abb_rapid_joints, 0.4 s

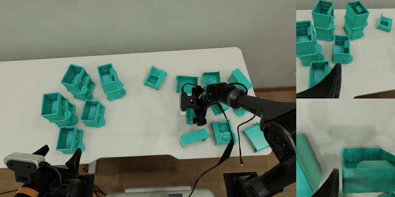R joints 22 105 -53 12 33 -76, 299 -159 104, 9 17 -98, 100 -5 8, 100. L joints -4 -1 -28 -5 64 -1, 101 285 302, 83 -16 -54, -12 -99 11, 100. Camera 25 8 852, 40 3 -91, -1 -100 -4
T_ROB_R: MoveAbsJ [22.1,105.3,-53.0,12.3,33.2,-76.0], vmax, fine, tool0;
T_ROB_R: g_MoveTo 99.8;
T_ROB_L: MoveAbsJ [-3.9,-1.3,-27.6,-5.0,63.8,-1.2], vmax, fine, tool0;
T_ROB_L: g_MoveTo 99.8;

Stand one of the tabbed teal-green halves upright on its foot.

T_ROB_R: MoveAbsJ [22.0,105.9,-51.9,12.8,32.0,-76.7], vmax, fine, tool0;
T_ROB_R: g_MoveTo 52.5;
